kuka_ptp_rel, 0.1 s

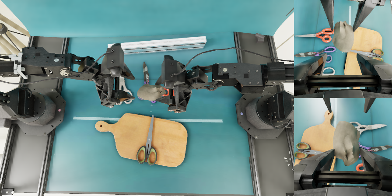R joints -6 -9 27 10 27 -12, 32 -26 218, 1 70 -71, 100 -2 -1, 52. L joints 9 -17 30 -15 32 12, 35 59 246, -3 -72 -69, -99 -5 10, 65. Camera -168 2 806, 29 1 -96, 2 -100 -1

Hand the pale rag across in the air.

R: PTP_REL {A1 0.01, A2 0.16, A3 -0.18, A4 -0.01, A5 0.02, A6 0.01}
R: GRIP(12.7)
L: PTP_REL {A1 -0.12, A2 -0.11, A3 0.05, A4 -0.64, A5 -0.19, A6 1.40}
